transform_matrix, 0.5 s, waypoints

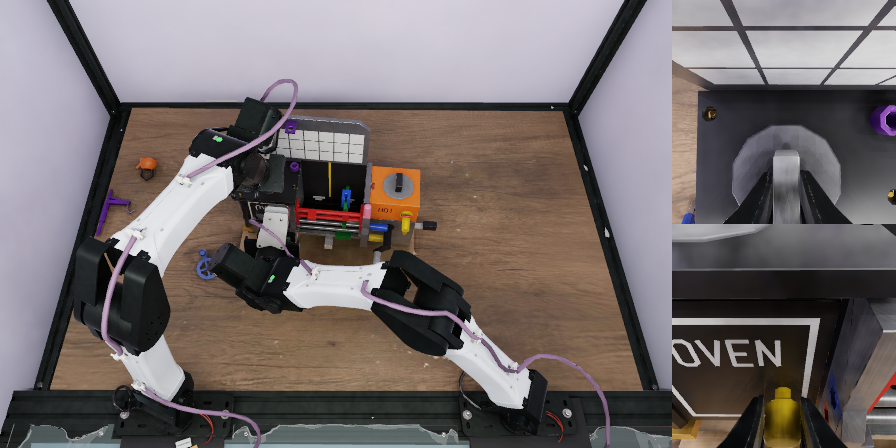R 344 132 101, 94 -9 -34, -10 -100 0, 16. L 397 158 189, 49 -5 -87, -8 -100 2, 12. Camera -178 25 979, 51 -1 -86, 0 -100 1
right matrix: 0.338 -0.095 0.936 0.344 -0.029 -0.995 -0.091 0.132 0.941 0.004 -0.340 0.101; gripper: 0.016
left matrix: 0.865 -0.084 0.495 0.397 -0.065 -0.996 -0.055 0.158 0.497 0.015 -0.867 0.189; gripper: 0.012

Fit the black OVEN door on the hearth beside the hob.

right matrix: 0.338 -0.095 0.936 0.345 -0.029 -0.995 -0.091 0.130 0.941 0.003 -0.340 0.101; gripper: 0.000
left matrix: 0.926 -0.086 0.367 0.389 -0.086 -0.996 -0.016 0.159 0.367 -0.016 -0.930 0.165; gripper: 0.000
